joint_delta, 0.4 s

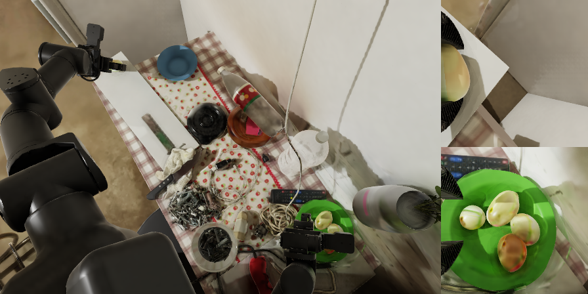R joints -5 -13 20 -105 -85 28 -82, 423 -149 97, 36 -10 -93, -60 -78 -15, 52. L joints 13 60 5 -42 73 30 -7, 197 795 28, 34 33 -88, 70 -72 0, 58. Camera 194 23 1063, 15 22 -96, 82 -57 0

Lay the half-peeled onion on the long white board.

R483520500564521470535499 L500500500500500500500522
